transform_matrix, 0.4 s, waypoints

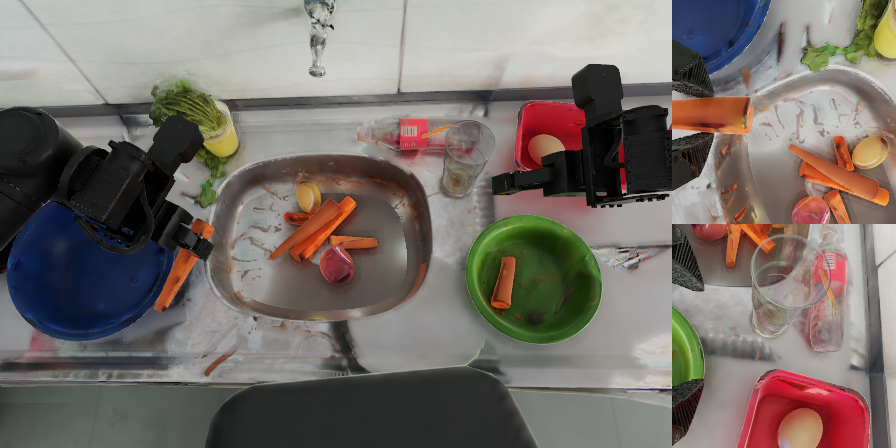R 432 -278 251, 28 22 -94, 4 -98 -21, 78. L 371 255 249, 4 -1 -100, -47 -88 -1, 32. Camera 134 -6 958, 34 3 -94, -5 -100 -5
right matrix: 0.960 0.040 0.276 0.432 -0.022 -0.976 0.217 -0.278 0.278 -0.214 -0.936 0.251; gripper: 0.078
left matrix: 0.882 -0.469 0.039 0.371 -0.469 -0.883 -0.006 0.255 0.037 -0.013 -0.999 0.249; gripper: 0.032

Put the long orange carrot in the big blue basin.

right matrix: 0.970 0.072 0.232 0.401 0.026 -0.980 0.195 -0.222 0.242 -0.183 -0.953 0.242; gripper: 0.080
left matrix: 0.819 -0.566 -0.096 0.367 -0.568 -0.823 0.007 0.320 -0.082 0.049 -0.995 0.264; gripper: 0.000
